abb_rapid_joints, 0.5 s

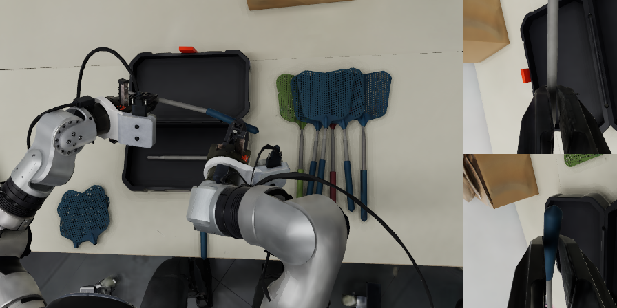R joints -127 -44 115 -24 -70 -47 58, 351 -87 170, 85 -10 -52, -49 21 -84, 12. L joints -76 53 -49 4 0 17 -56, 402 64 174, 49 -49 -72, -74 21 -64, 7. Camera 145 -201 864, 22 17 -96, 2 -98 -17
T_ROB_R: MoveAbsJ [-127.4,-43.8,114.7,-23.7,-69.5,-47.3,58.5], vmax, fine, tool0;
T_ROB_R: g_MoveTo 11.7;
T_ROB_L: MoveAbsJ [-75.9,53.5,-48.6,4.4,0.2,17.4,-55.8], vmax, fine, tool0;
T_ROB_L: g_MoveTo 6.7;

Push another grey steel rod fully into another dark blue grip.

T_ROB_R: g_MoveTo 0.0;
T_ROB_L: MoveAbsJ [-79.6,48.3,-49.4,22.7,0.1,-2.6,-59.0], vmax, fine, tool0;
T_ROB_L: g_MoveTo 0.0;
